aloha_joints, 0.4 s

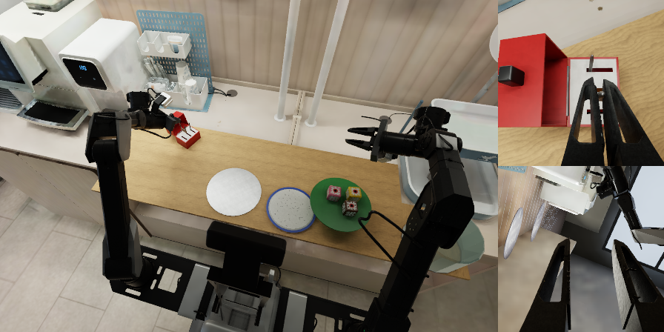R joints -2 134 -128 51 67 106, 468 -194 344, 25 92 -30, -93 15 -34, 26. L joints 19 139 -94 4 -32 28, 546 421 176, 73 -29 -62, -39 -92 -2, 3. Camera -95 -41 904, 56 15 -82, 26 -97 0
[0.323, 2.423, -1.638, 0.062, -0.553, 0.490, 0.03, -0.035, 2.342, -2.228, 0.889, 1.173, 1.842, 0.29]

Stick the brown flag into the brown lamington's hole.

[0.231, 2.280, -1.404, -0.148, -0.656, 0.205, 0.00, -0.035, 2.342, -2.228, 0.889, 1.173, 1.842, 0.28]
